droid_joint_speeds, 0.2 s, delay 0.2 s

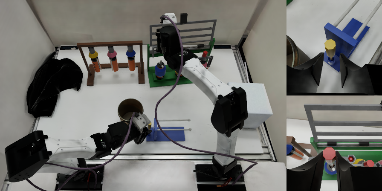R joints 31 111 103 -12 24 8, 521 -63 289, 95 10 -30, 11 -99 1, 20. L joints -64 68 18 32 -9 -3, 173 10 107, 56 -77 -31, -81 -59 -1, 33. Camera -178 14 954, 52 1 -85, 0 -100 -2

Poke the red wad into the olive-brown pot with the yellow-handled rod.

[0.00, 0.00, 0.00, 0.00, 0.00, 0.00, 0.92, 0.00, 0.00, 0.00, 0.03, 0.01, 0.00, 1.00]
